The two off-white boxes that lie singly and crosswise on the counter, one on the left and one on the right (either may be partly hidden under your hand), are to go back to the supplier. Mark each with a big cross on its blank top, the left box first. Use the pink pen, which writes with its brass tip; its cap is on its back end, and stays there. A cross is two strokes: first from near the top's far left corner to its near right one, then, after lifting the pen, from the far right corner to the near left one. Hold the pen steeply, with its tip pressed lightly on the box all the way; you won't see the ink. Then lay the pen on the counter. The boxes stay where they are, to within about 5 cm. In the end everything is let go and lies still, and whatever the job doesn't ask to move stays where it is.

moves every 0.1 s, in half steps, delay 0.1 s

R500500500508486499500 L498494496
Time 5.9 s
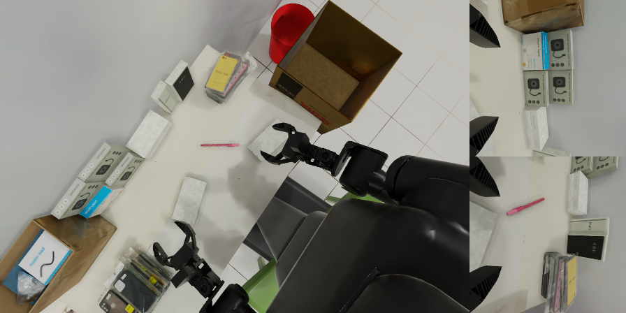C586 R529687281427558537545500589094e642620218 L439685203430525567569502572095e546639112

R497498499516472496500 L500488494
R500502500519466494500e541484593 L498472484e478480453
R496500500520466496500e538482597 L496462474e471470436
R496502500521466493494 L497454467
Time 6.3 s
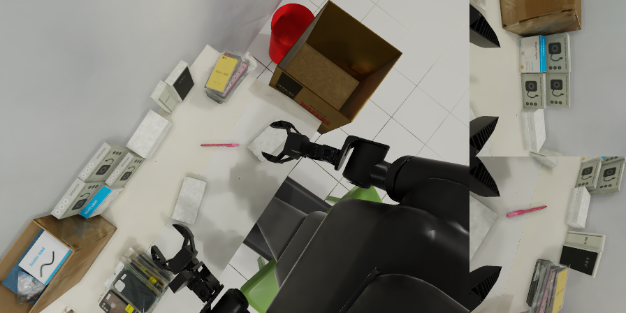C586 R527686281421555528525487596094e646618229 L438680200430525567569502572095e544636107

R493500499519468494494 L494452455
R487496501519468494492 L488456446
R487496501520466496495 L486460441e495458452
R483494501520466496495 L485468437e494458455
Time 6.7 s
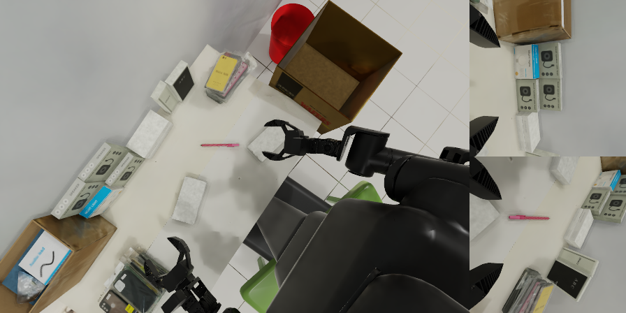C586 R525685280418555516500473596087e649616243 L436671190430525567569501572095e544629099

R484498502521466493500 L484470435
R477494501522466495500 L485478439
R477494501520468496500 L484482442
R473496498520466496495 L486488452
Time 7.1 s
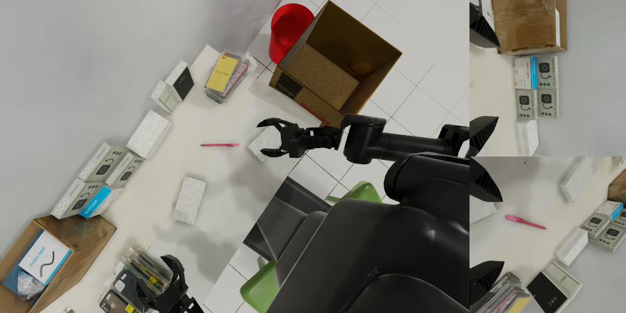C586 R521684280418557504477460589084e648615257 L433666178430525567569501572095e544623093

R473498498520466496495 L489494459
R472498501520466496494 L493498473
R471498499520466496500 L496500480
R471500499520466496500 L498500490
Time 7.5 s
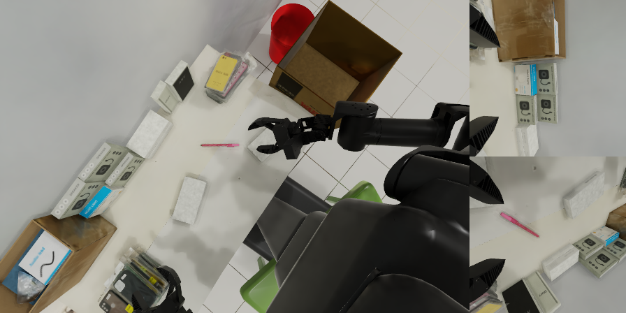C586 R516684280420560493455449573078e643615269 L432665173430525567569502572095e544620091

R473502498520468496500 L498502494
R472502501520468496495
R471502499519466494495
R472502501520466496494
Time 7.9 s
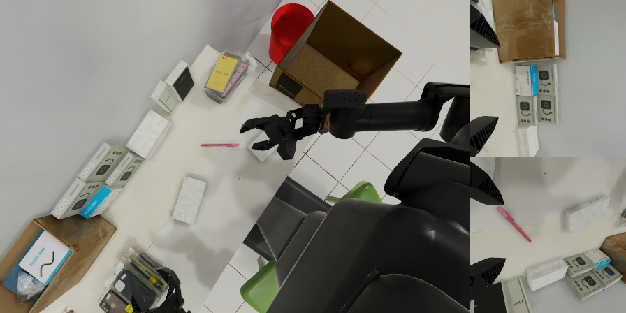C586 R511685279426564482438442553074e636615281 L432665172430525567569502572095e544620091

R472504501520466496500
R474506500520468496500
R472504501520468496500
R471506499520466496495
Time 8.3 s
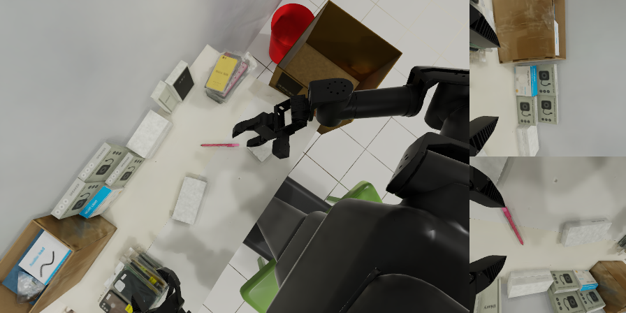C586 R506686278433570475426439528071e628616289 L431665172430525567569502572095e544620091

R470506502520466496495
R473506503520468496494
R470506502520468496500
R470508500520468496495
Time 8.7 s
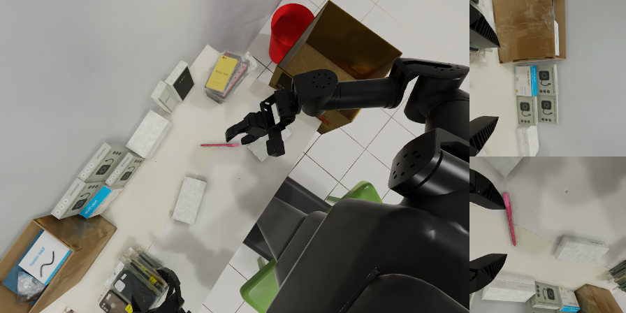C586 R501687278443576470420440500065e618619294 L431665172430525567569502572095e544620091

R470508500520468496500
R472508501518466497500
R472508501518466497500
R471510503520468496500
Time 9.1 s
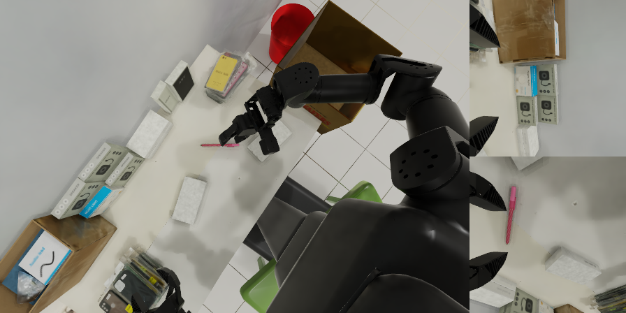C586 R496690278453582468422444472062e605623297 L431665172430525567569502572095e544620091

R471510499520468496500
R472510501520468496493
R474512500520468496493
R474512500518468497493
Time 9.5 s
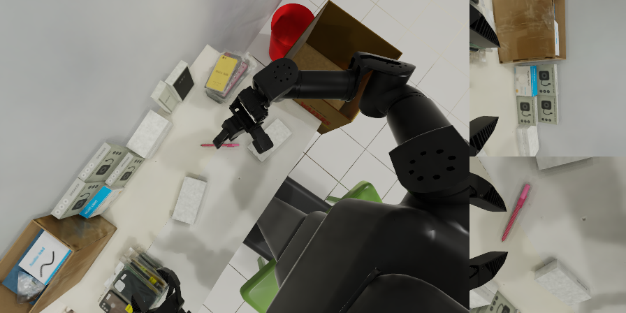C586 R491692277463588470430453446057e592624299 L431665172430525567569502572095e544620091

R474512500518466497500
R476512504520466496500
R477512501520468496500
R480512500520468496495
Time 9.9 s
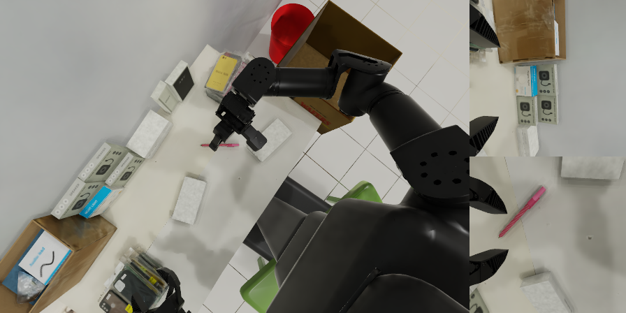C586 R487695277472593475445463425054e579624299 L431665172430525567569502572095e544620091

R483512501520468496495
R487506501512480497500
R489504500512482497500
R492508501516474496500
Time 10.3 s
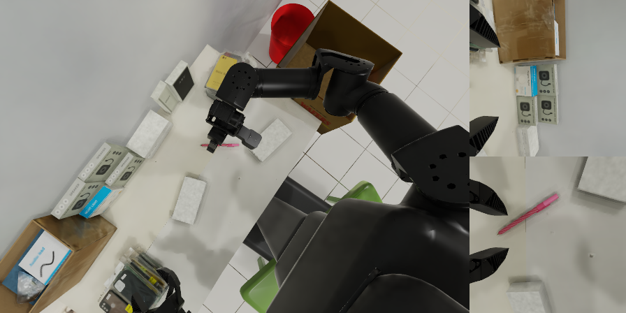C586 R484697278479596481458474413049e569622299 L431665172430525567569502572095e544620091

R490504498510480498500
R492502501512480497495
R494508502517472495495
R490504496520466496494
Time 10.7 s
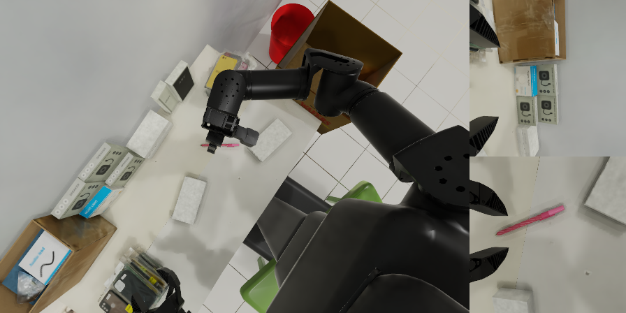C586 R483699277484598488474484405046e561620298 L431665172430525567569502572095e544620091

R494502500520466496500
R496500500519466494500
R496500502519466494500e460464502
R496500500510480498500e477472507
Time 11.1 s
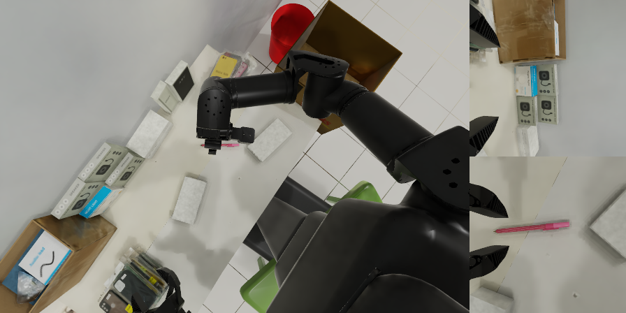C586 R482699277490599498498498400043e554617297 L431665172430525567569502572095e544620091

R498498505504494500500
hold
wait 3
R502524504500500500490
R504550505500502500490
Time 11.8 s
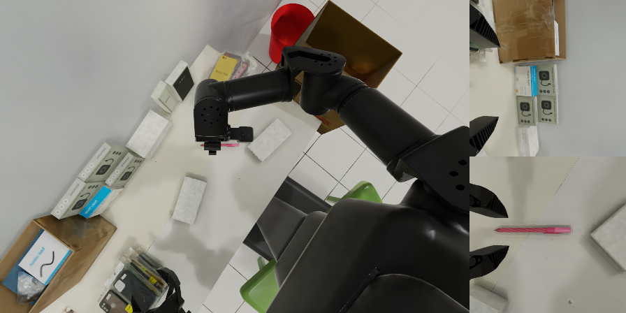C586 R481700278489599500501500400040e551615297 L431665172430525567569502572095e544620091

R505564502501502497485
R502562499499500498489
R499542498500500500493e491500495
R502526499
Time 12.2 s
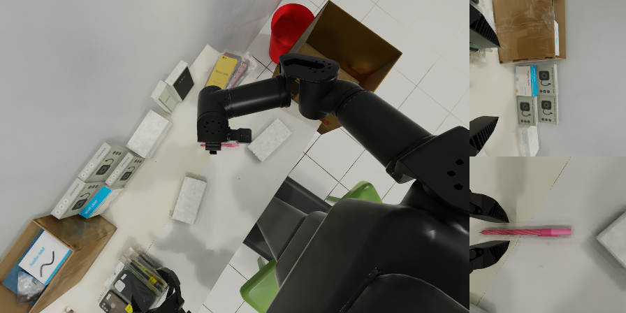C586 R482712278489599500500500400026e551617295 L431665172430525567569502572095e544620091

R501512502
R499510503
R497506499
R499506498
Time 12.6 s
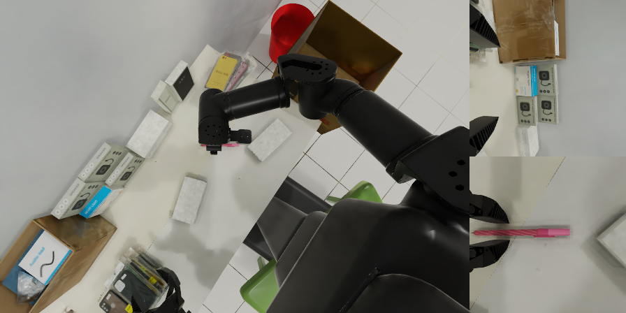C586 R482713278489599500500500400025e550616295 L431665172430525567569502572095e544620091

R502506499500500500475
R502506499500500500475
R504506500502500499483
R506506500501500497492
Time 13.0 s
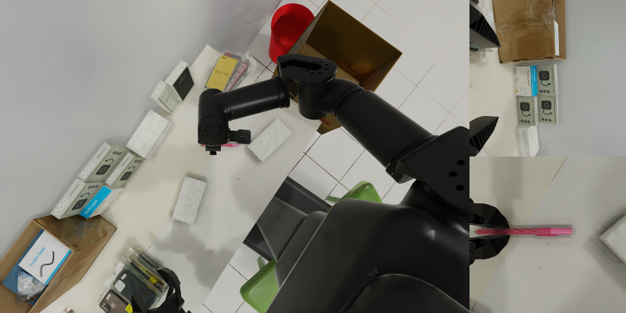C586 R481713278488599500500500400009e550616295 L431665172430525567569502572095e544620091

R506506500501500497492
R506506500499500498492
R506494500
R506482498
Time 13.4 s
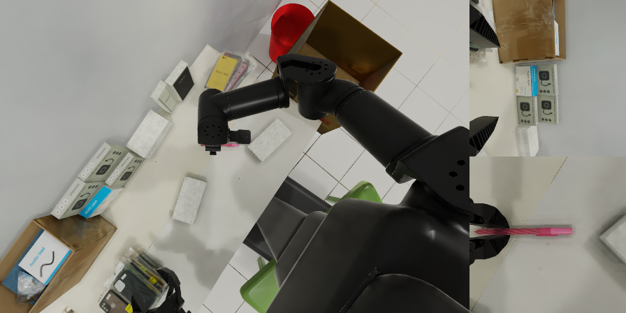C586 R482713278489599500500500400009e550616295 L431665172430525567569502572095e544620091

R500462494495510498492
R494448490488520498492
R489444485481526497492e505484513
R490444476479530496492e505488513
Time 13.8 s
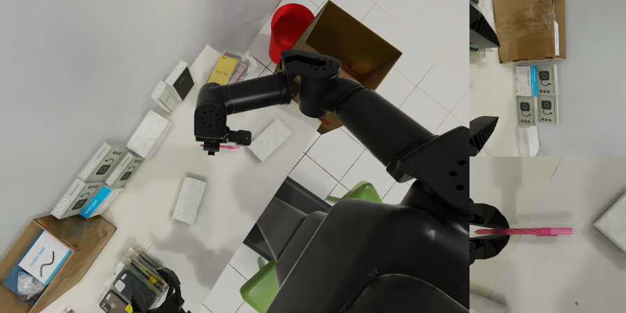C586 R481704275491599492488491401009e551615296 L431665172430525567569502572095e544620091

R490466491490518498492
R496492502498506501492
hold
hold
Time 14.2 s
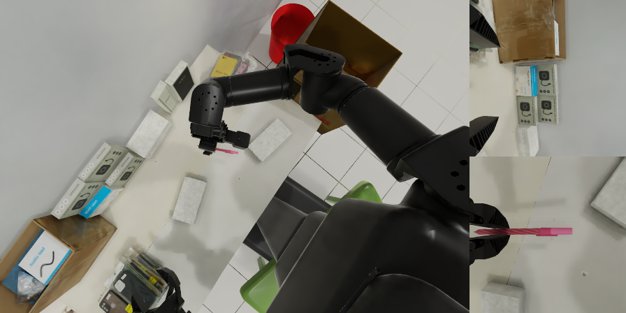C586 R480699273491599489480487403009e552614297 L431665172430525567569502572095e544620091

hold
hold
R500498500490514498492
R499498498481526497492
R501498502479532496492
